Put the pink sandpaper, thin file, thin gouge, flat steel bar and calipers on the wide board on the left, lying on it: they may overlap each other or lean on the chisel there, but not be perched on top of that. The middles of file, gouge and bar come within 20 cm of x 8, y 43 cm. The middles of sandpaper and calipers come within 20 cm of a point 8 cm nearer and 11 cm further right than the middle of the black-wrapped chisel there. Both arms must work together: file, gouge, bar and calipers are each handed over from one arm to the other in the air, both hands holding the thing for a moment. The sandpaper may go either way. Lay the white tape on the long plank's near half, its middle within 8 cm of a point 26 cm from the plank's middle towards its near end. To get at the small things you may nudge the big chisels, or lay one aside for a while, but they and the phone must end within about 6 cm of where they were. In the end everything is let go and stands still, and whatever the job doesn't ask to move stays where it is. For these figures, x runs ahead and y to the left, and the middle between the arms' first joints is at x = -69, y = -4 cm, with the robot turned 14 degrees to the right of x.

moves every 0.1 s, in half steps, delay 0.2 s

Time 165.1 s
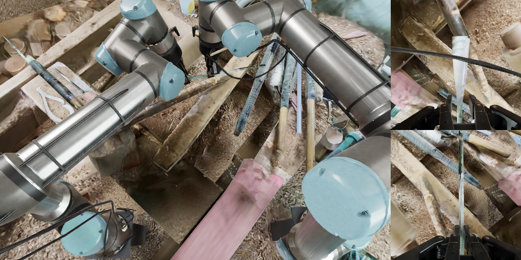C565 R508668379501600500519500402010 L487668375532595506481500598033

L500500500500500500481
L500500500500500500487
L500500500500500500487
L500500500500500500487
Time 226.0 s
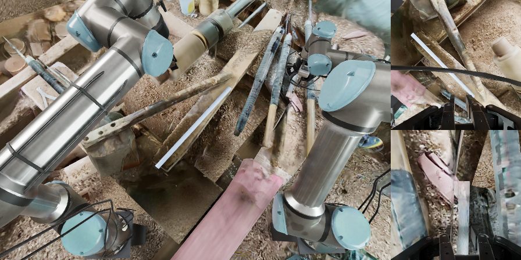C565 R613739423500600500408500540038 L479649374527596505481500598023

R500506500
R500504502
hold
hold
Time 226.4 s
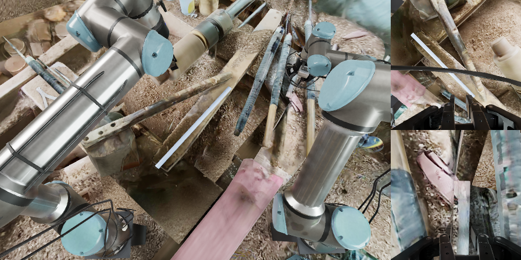C565 R613740423500600500408500540038 L479649374527596505481500598023

hold
hold
hold
L500500500500500500529
R500498500 L500500500500500500529
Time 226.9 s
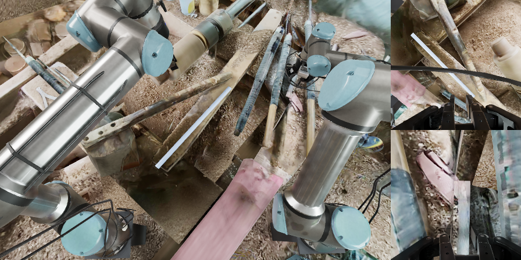C565 R613741423500600500408500540038 L479649374527596505481500598023

L500500500500500500529
L500500500500500500528
R500498500500500500462 L500500500500500500515
R500498500500500500462
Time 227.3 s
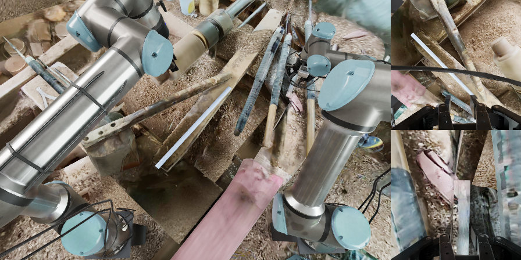C565 R613741423500600500408500540038 L479649374527596505481500598044

R500498500500500500462
hold
R500498498500500500471
R500498498500500500471
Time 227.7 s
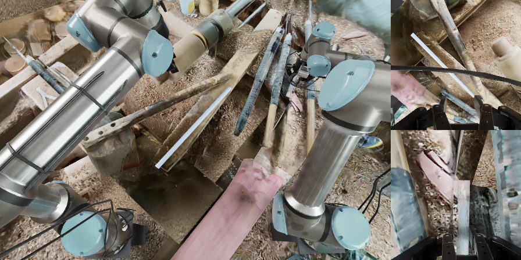C565 R613741423500600500408500540029 L479649374527596505481500598052

R500498500500500500471
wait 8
R500496500
R500492500
R500488500500492500490
R500486500500484500490
R500476500500476500490
R500468500500472500490
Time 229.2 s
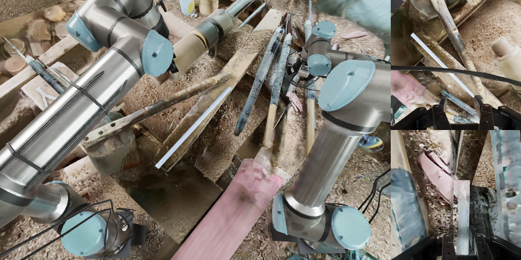C565 R613740423500600500408500540029 L479649374527596505481500598052

R500466500500472500490
R500460500500480500490
R500458500500486500490
R500454500500492500490
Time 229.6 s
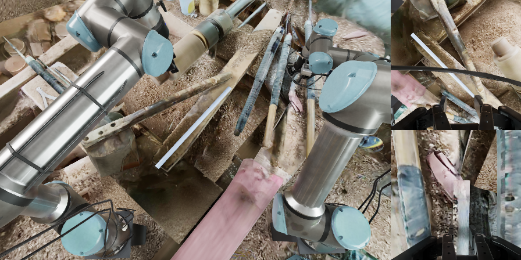C565 R613736423500600500404500529029 L479649374527596505481500598052

R500452500
R500452500
R500450498
R500462498
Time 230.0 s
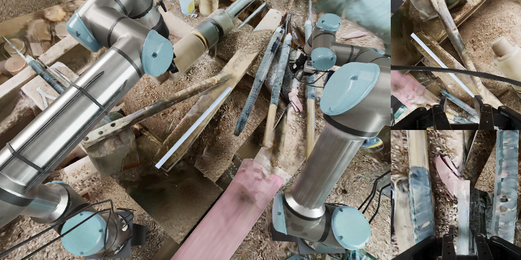C565 R613731423500600500403500525029 L479649374527596505481500598052

R500462500
R500462500
R500458500
R500454500
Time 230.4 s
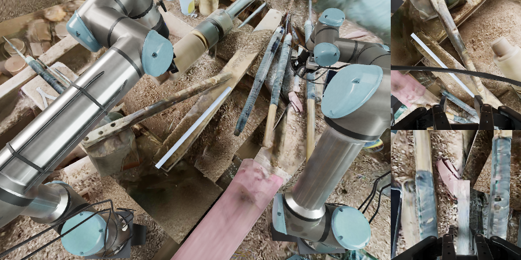C565 R613726423500600500403500525029 L479649374527596505481500598052

R500452500
R500452500
R500452500
R500452500
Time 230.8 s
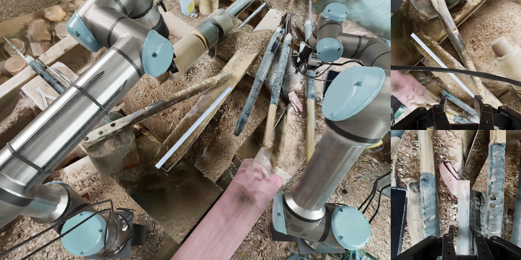C565 R613721423500600500403500525029 L479649374527596505481500598052

R500452500
R500462500
R500472500
R500484500
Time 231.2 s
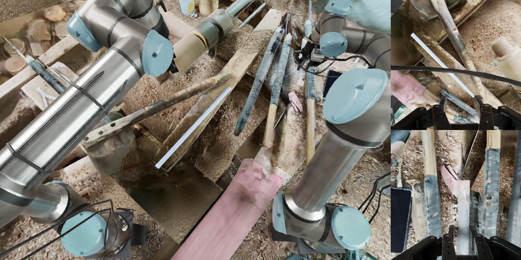C565 R613715423500600500403500525029 L479649374527596505481500598052

R500492500
hold
hold
hold
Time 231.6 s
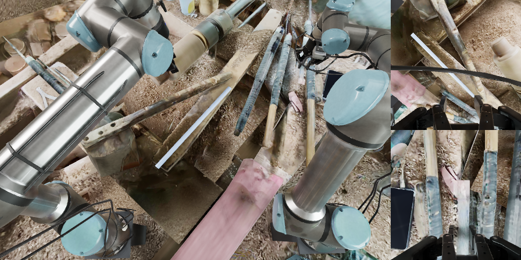C565 R613712423500600500403500525029 L479649374527596505481500598052

hold
R494498500498498500490
R476492501498488500490
R448482499500476500490
R412470498500458500490
R376456494500440500490
R342442488500422500490
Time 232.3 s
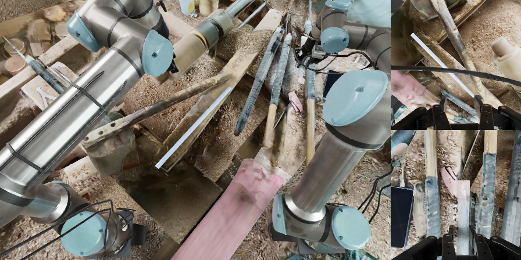C565 R610711423500600500402500521029 L479649374527596505481500598052

R313430481500408500490
R287420467500394500490
R268412454500384500490
R255406438500376500490
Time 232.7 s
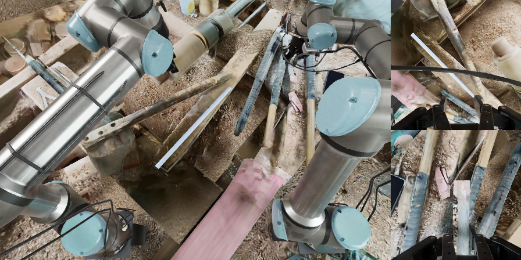C565 R593704422500600500400500491029 L479649374527596505481500598052

R308426446500404500490
R305424432500400500490
R302422418500396500490
R287414401500384500490
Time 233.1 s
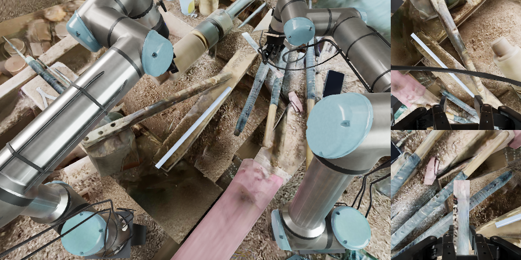C565 R566694416500600500415500447029 L479649374527596505481500598052

R330430417500408500490
R331428405500404500490
R335426396500404500490
R332424383500400500490
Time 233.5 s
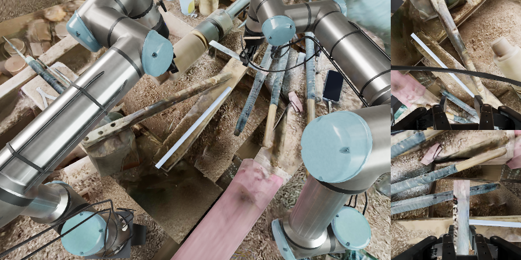C565 R543685407500600500445500416029 L479649374527596505481500598052

R334424375500398500490
R348428376500404500490
R370436387498416500490
R397448405498430500490
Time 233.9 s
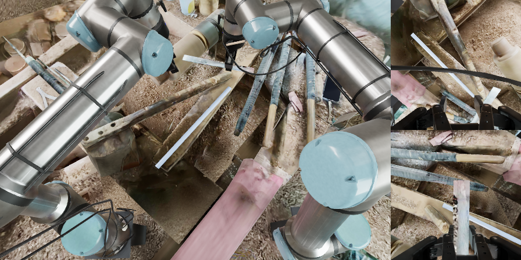C565 R523676394500600500483500402029 L479649374527596505481500598052

R426462428500450500490
R452476452500468500490
R473486473500482500490
R487494485500490500490
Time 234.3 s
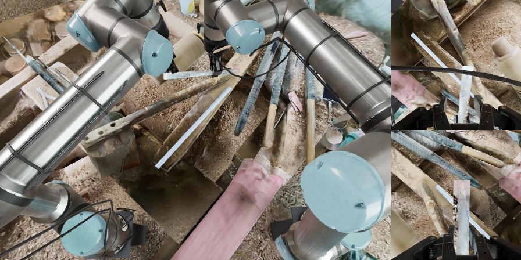C565 R510669382500600500513500401029 L479649374527596505481500598052

R494496494
R496498496
hold
hold
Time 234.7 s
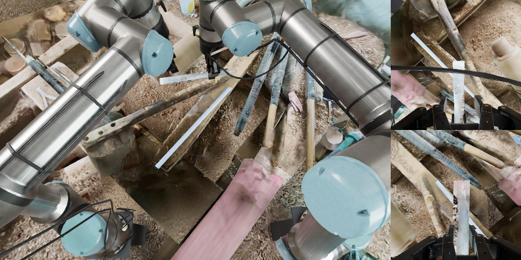C565 R508668380500600500519500402029 L479649374527596505481500598052

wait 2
L510524503
L530578508500500498500
L548630510
L552644509502500496500
L542616506
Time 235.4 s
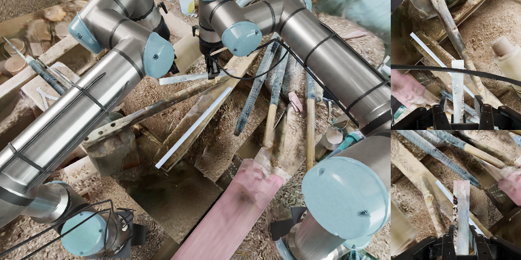C565 R508668379500600500519500402029 L479650374527596505481500598052

L526578501
L514544501
L508522500
L504512500
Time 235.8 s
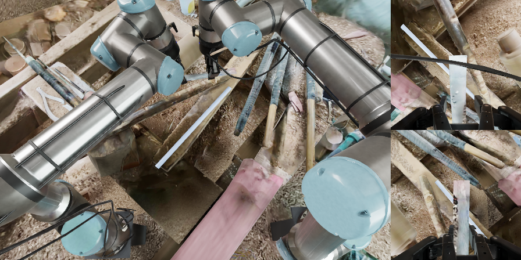C565 R508668379500600500519500402029 L485666375528596506481500598052

L502506500
L502504500
hold
hold
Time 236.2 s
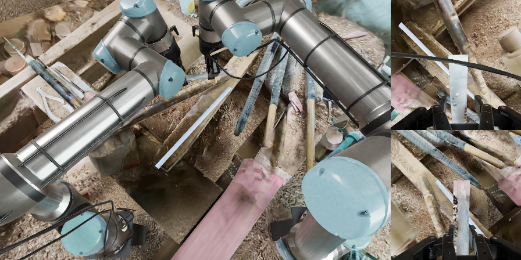C565 R508668379500600500519500402029 L485668375529596506481500598052

L502502500498500500460
L502502498498500500460
L500500498498500500460
hold
L500498500500500500462
